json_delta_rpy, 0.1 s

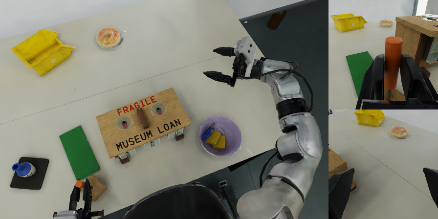R 393 -250 190, 67 69 -26, 72 -69 0, 82. L 207 185 112, 95 -30 -1, -30 -95 0, 16. Camera 82 8 688, 40 -14 -91, -34 -94 0

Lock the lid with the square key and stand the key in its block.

{"right": {"grip": 1.00}, "left": {"position": {"x": 0.3, "y": -0.1, "z": -1.6}, "grip": 0.00}}
